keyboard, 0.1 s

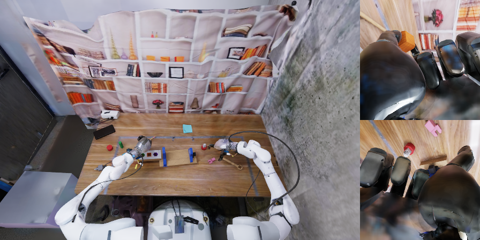R 265 1102 585, -30 94 -18, 52 0 -85, 91, tips 31 -116 241, 30 -226 240, 36 -146 143, 59 -145 137, 72 -151 119. L -242 1119 684, -35 57 75, 75 -31 59, 18, tips -41 160 222, -42 192 222, -21 159 126, 2 160 127, 18 171 111. Camera 1289, 1 78 62, 100 -2 0

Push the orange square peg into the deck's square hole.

L> d1 r2 s4 i1 e3 j3 x18
